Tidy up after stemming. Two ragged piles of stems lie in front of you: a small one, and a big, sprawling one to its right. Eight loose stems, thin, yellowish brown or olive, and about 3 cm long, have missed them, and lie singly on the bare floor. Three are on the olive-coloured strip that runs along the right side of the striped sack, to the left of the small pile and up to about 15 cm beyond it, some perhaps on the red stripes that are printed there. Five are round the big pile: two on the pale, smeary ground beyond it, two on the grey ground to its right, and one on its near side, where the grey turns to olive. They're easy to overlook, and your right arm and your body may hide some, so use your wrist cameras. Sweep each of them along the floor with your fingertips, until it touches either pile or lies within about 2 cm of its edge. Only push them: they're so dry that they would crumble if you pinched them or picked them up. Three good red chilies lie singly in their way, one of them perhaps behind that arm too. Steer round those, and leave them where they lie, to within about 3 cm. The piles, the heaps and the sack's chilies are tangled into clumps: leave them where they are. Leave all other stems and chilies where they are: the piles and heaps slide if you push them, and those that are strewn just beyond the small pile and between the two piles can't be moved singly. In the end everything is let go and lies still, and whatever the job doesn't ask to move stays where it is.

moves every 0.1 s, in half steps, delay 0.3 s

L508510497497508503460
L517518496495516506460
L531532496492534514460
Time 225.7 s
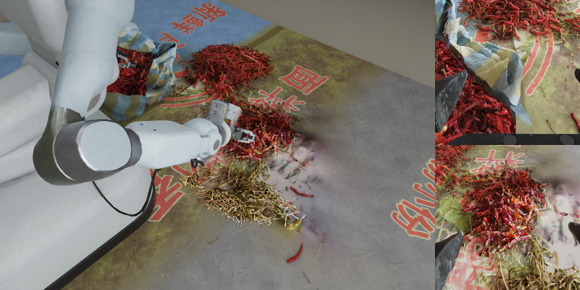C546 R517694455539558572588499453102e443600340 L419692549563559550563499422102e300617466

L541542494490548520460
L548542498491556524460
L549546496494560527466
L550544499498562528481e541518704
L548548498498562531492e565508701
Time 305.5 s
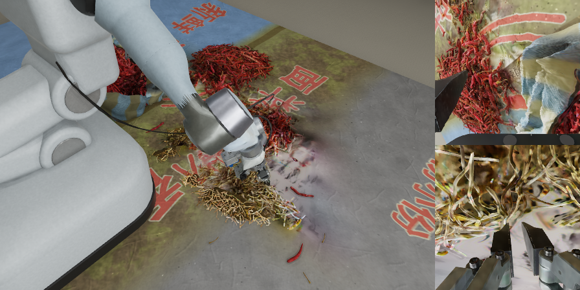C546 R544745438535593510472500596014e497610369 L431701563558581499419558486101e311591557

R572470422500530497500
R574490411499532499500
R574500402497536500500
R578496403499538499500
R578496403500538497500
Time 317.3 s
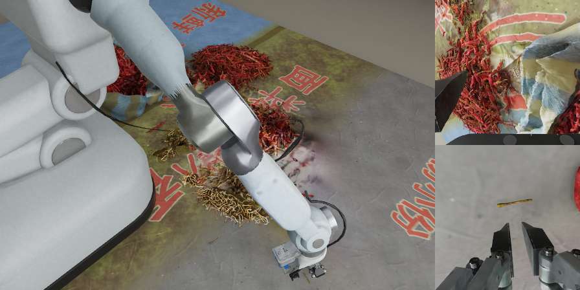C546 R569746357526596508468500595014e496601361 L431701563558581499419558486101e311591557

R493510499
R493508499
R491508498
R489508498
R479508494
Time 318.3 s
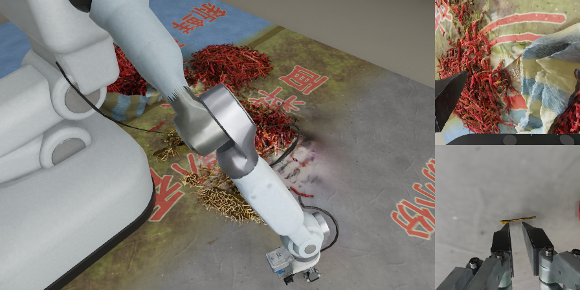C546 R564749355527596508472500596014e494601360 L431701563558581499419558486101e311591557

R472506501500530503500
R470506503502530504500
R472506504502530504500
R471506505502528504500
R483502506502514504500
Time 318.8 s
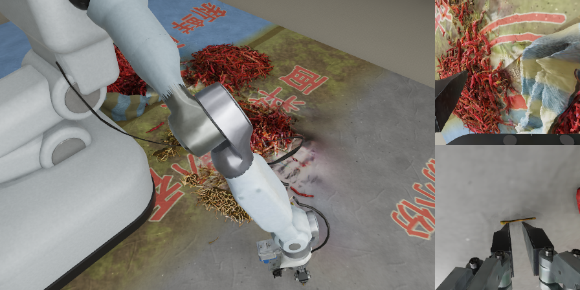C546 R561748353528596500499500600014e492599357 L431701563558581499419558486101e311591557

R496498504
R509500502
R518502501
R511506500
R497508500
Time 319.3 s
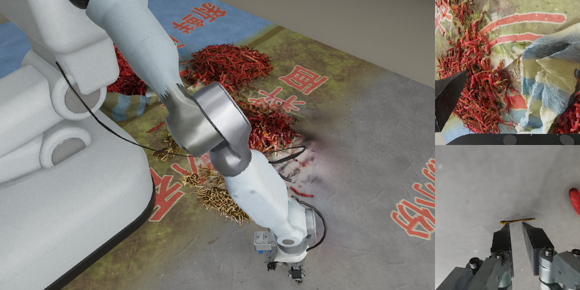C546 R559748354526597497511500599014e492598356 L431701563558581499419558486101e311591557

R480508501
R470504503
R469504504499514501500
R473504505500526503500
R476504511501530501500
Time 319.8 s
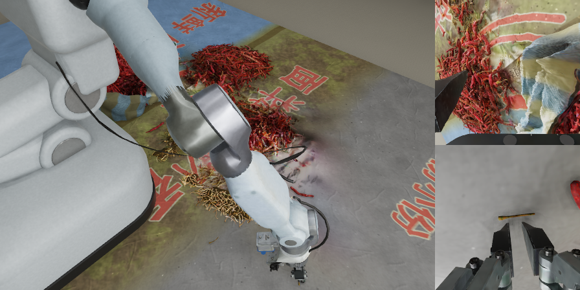C546 R559749353527596497511500599014e491599356 L431701563558581499419558486101e311591557

R478506509501530501500
R478506512503530503500
R477506514503530503500
R475506515503530503500
R477506517503532503500
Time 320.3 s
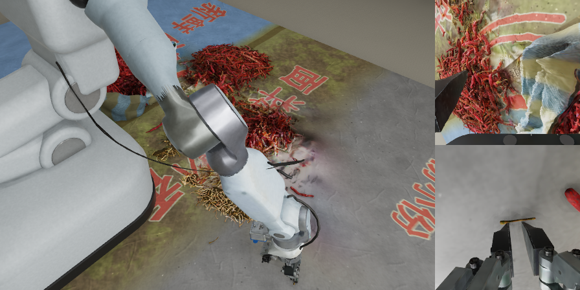C546 R556748353525596490538500593014e490598355 L431701563558581499419558486101e311591557

R475506518503526503500
R474506522503520503500
R485504513503512503500
R496500504
R501500499
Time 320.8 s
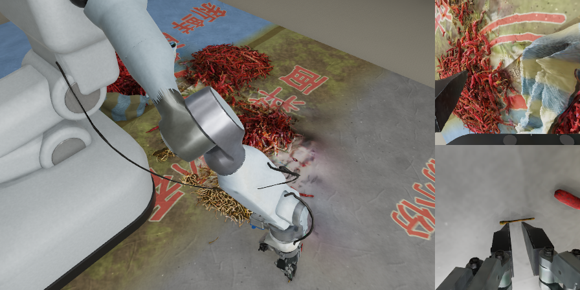C546 R552748355521596484560500580014e489599355 L431701563558581499419558486101e311591557

R507502495
R510502493
R508504494
R503506497
R497508500
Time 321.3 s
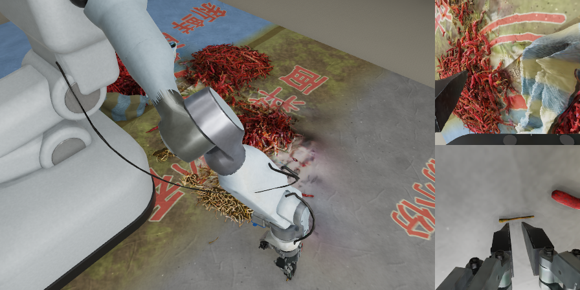C546 R553748355520597485561500579014e489600355 L431701563558581499419558486101e311591557

R496506502
R497504500
R496504502
R496504502
R496504502
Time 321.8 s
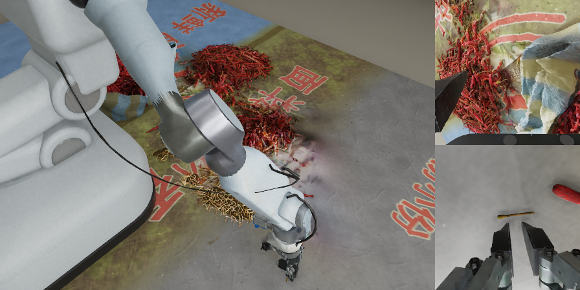C546 R554749354520597485561500579014e489600355 L431701563558581499419558486101e311591557

R496504502
R496504502
R494504500
R494502503499490499500
R494502503499482499500
R494502503499480499500
R494502503499480499500
R494502503500488500500
R494502503
R485502508
R478504512
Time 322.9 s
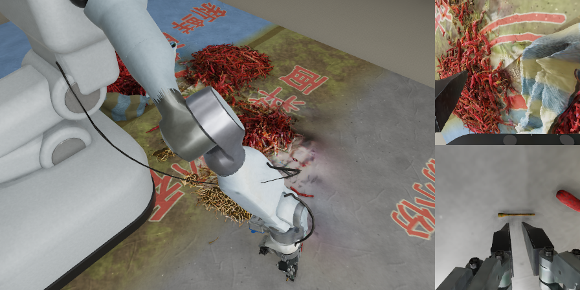C546 R554749354524596487548500587014e489599355 L431701563558581499419558486101e311591557

R472504515500506503500
R468504517500512503500
R468504520503520503500
R471504520503526503500
R477504519503528503500
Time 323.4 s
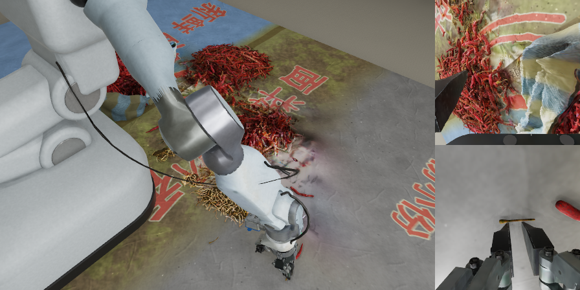C546 R551749356524596485552500585014e489598354 L431701563558581499419558486101e311591557

R478504521503526503500
R491498510501514501500
R501494501
R511496491
R518498487
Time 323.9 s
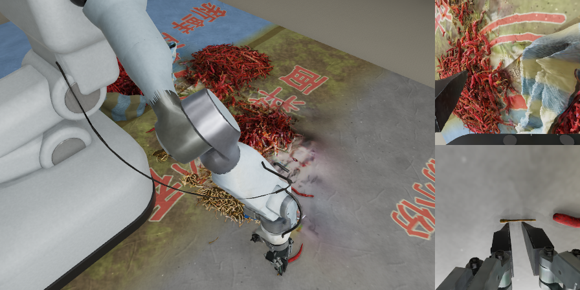C546 R546749359519596482569500573014e487599354 L431701563558581499419558486101e311591557

R512502492
R501506501
R488506510
R482504516
R475504521501514501500
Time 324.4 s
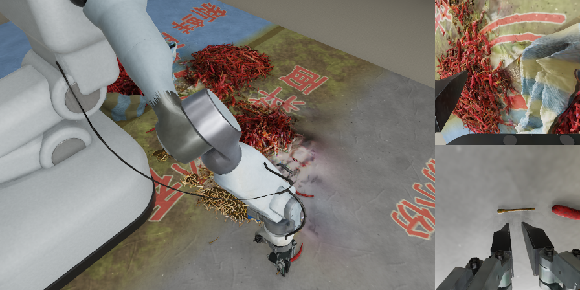C546 R548749358519596482569500572014e487600354 L431701563558581499419558486101e311591557

R471502525503526503500
R476502529503532503500
R479502529503534503500
R484502532504534501500
R487502532503532500500
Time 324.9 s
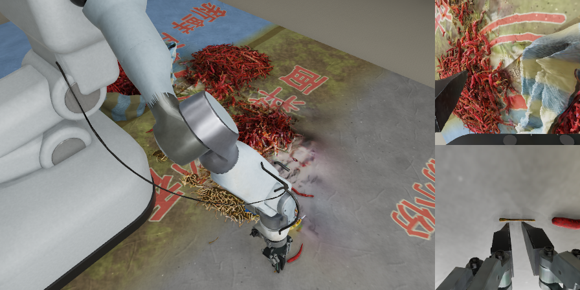C546 R543749361515596478582501558014e486602354 L431701563558581499419558486101e311591557

R496498516503518500500
R503494503
R507496487
R512500481
R508502488
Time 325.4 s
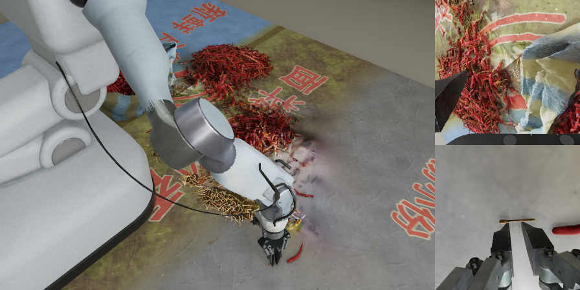C546 R541749364510597478590500543014e485604355 L431701563558581499419558486101e311591557

R503504500
R496504513
R491502519
R486502528501508501500
R486502530501516501500
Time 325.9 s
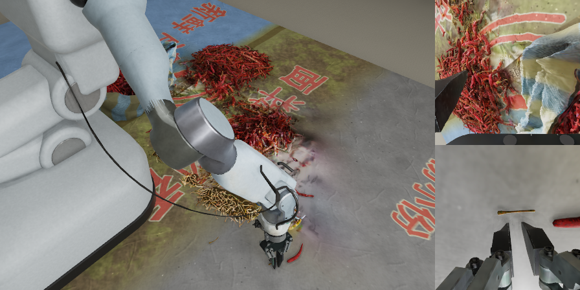C546 R543749363511597477591500542014e485605355 L431701563558581499419558486101e311591557

R487502535504510501500
R487502537
R486502533
R486502530
R492498514
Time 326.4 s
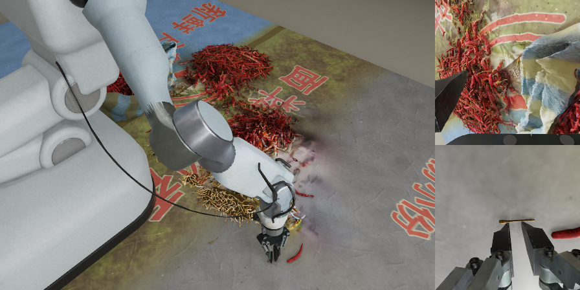C546 R540749369509597477593500536014e484606355 L431701563558581499419558486101e311591557

R499496499
R505496486
R510498480
R508502488
R501504499
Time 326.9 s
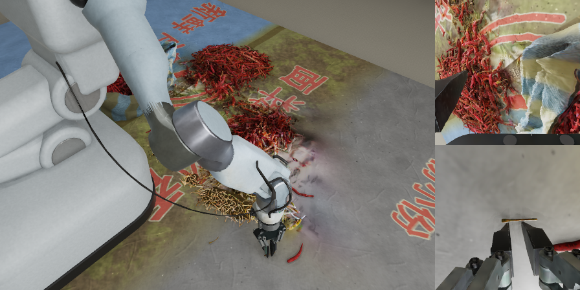C546 R539749371508597478593500537014e484606355 L431701563558581499419558486101e311591557

R496502513
R492502517
R488502527
R487502532503500503500
R486502533
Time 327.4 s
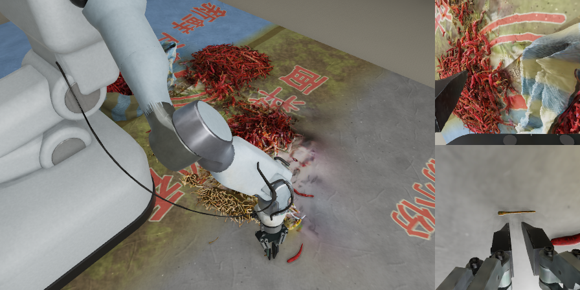C546 R539749370509597477593500536014e484606355 L431701563558581499419558486101e311591557

R484502532
R484502532
R484502532504500501500
R491500519
R496496504
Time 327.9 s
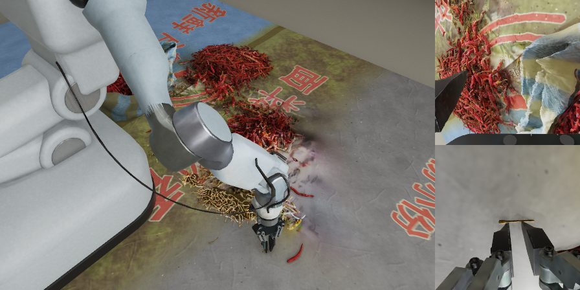C546 R537749376508597478593500536014e484607356 L431701563558581499419558486101e311591557

R499496499
R501498493
R507500490
R508500486
R509500487
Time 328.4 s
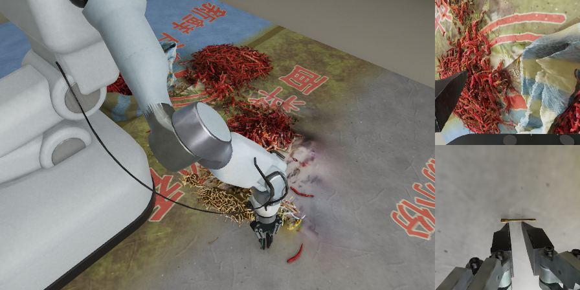C546 R536748377508598480593500536014e484607355 L431701563558581499419558486101e311591557

R507500493
R504502498
hold
hold
hold
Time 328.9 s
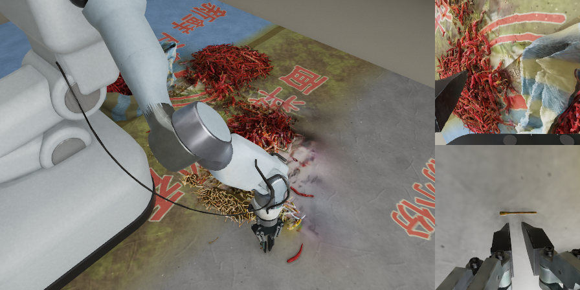C546 R537749375508598480593500536014e484608356 L431701563558581499419558486101e311591557

hold
R499502501494508497500
R499502504487518496500
R496502510493512499500
R495502514
R494502516
R490502523
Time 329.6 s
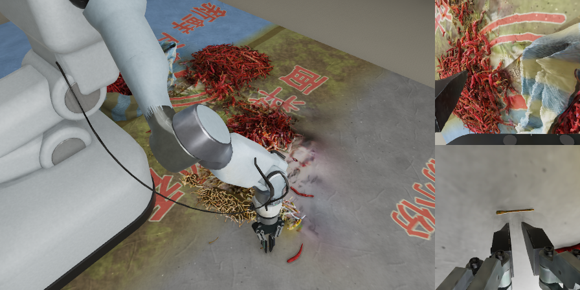C546 R538749376508596473596500529014e484610357 L431701563558581499419558486101e311591557

R488502527
R487502529503498503500
R489502530
R487502532506500503500e486514501
R486502533507500501500e482514499
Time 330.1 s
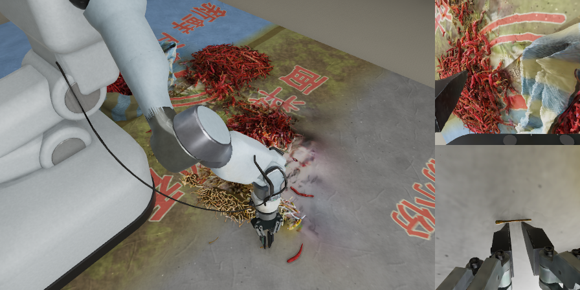C546 R537749380508596474596500529014e483611358 L431701563558581499419558486101e311591557

R486502533507500501500
R490498520
R495496506
R500498492
R503500481
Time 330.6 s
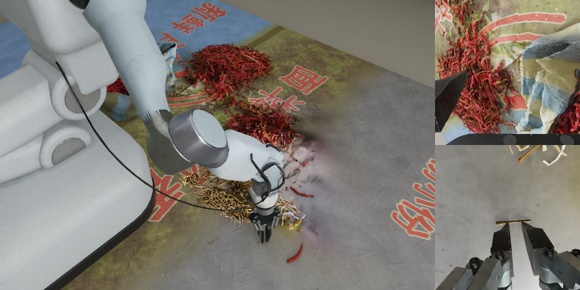C546 R535749384508597477596500529014e482612358 L431701563558581499419558486101e311591557

R505500486
R504502496
R499502510e490514505
R495502517e489518506
R491502527
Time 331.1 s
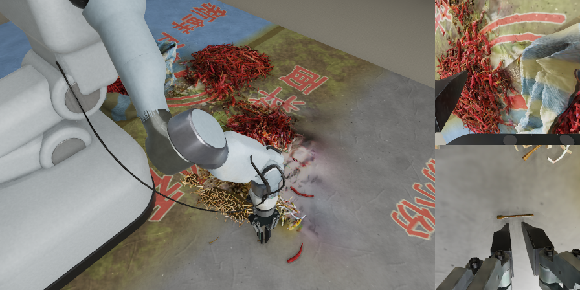C546 R535749382507597477596500529014e481612357 L431701563558581499419558486101e311591557

R489502536504500501500
R487502537506500503500
R484502535506500503500
R485502537506500503500
R485502537506500503500
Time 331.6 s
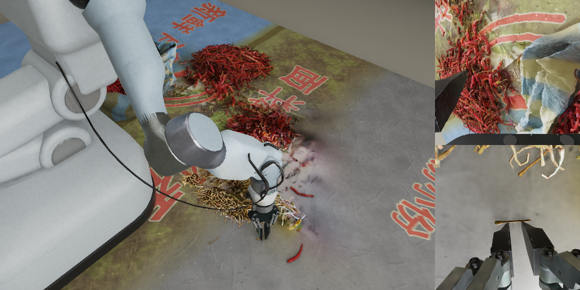C546 R535749386508597477596499529014e480615358 L431701563558581499419558486101e311591557

R488498522504500504500e486512501
R490496507e484508496
R496496499
R502498491
R504500490
